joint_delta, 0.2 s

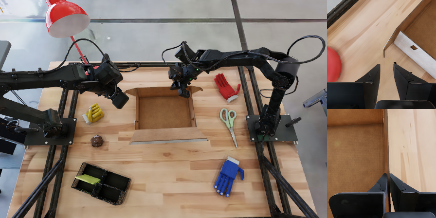R joints -33 109 72 -25 -21 -29, 190 -53 73, -8 55 -83, 100 3 -7, 3. L joints 24 76 50 -38 -9 -17, 148 190 116, 32 -32 -89, -73 -68 -1, 18. Camera -253 8 834, 40 -2 -92, -2 -100 1

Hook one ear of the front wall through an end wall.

R517483475527533502497 L500500500500500500499
